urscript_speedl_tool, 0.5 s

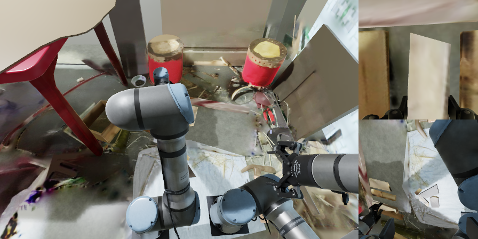R 259 573 194, -32 88 35, -14 32 -94, 88. L -106 963 696, 0 100 0, 98 0 -21, 52. Camera 1006, -2 84 55, 100 2 0

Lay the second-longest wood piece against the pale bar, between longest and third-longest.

speedl(in_tool([0.000, 0.000, 0.000, 0.00, 0.00, 0.00]), a=5) # right
rq_move(0) # right
speedl(in_tool([0.011, 0.000, 0.039, 0.00, 0.00, 0.00]), a=5) # left
rq_move(219) # left
